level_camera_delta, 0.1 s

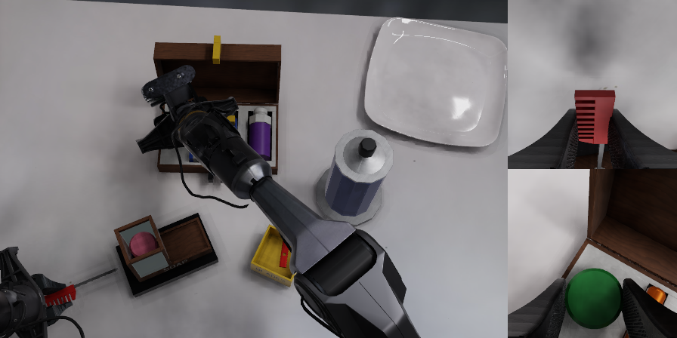R -124 930 480, -30 78 55, 88 1 48, 39. L -289 936 184, 33 89 32, -39 -18 90, 22. Camera 985, 0 92 39, 100 0 0

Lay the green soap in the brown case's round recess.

R498501502502500501461 L500500500500500500478
